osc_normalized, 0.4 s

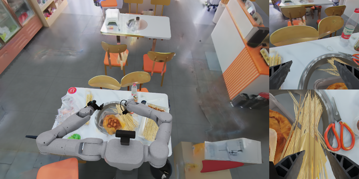R 454 36 93, 19 17 -97, 64 -77 -1, 40. L 465 309 222, 80 -19 -56, -24 -97 -1, 83. Camera -169 -43 1407, 57 2 -82, 7 -100 3

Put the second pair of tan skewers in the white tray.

[-0.003, 0.063, -0.031, 0.012, 0.002, 0.001, 0.12, 0.000, 0.000, 0.000, 0.000, 0.000, 0.000, -1.00]
